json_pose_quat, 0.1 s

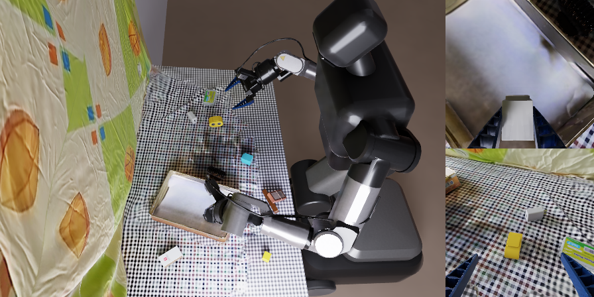R 340 -324 140, 78 20 -59, 27 -96 3, 101. L 421 166 73, 27 -45 -85, -87 -50 -1, 31. Camera 413 694 1259, -2 -56 -83, -100 3 0
{"right": {"position": [0.340, -0.324, 0.140], "rotation": [0.050, -0.882, -0.126, -0.451], "gripper": 0.101}, "left": {"position": [0.421, 0.166, 0.073], "rotation": [0.134, 0.833, -0.482, 0.238], "gripper": 0.031}}

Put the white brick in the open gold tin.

{"left": {"position": [0.420, 0.166, 0.058], "rotation": [0.135, 0.833, -0.482, 0.236], "gripper": 0.000}}
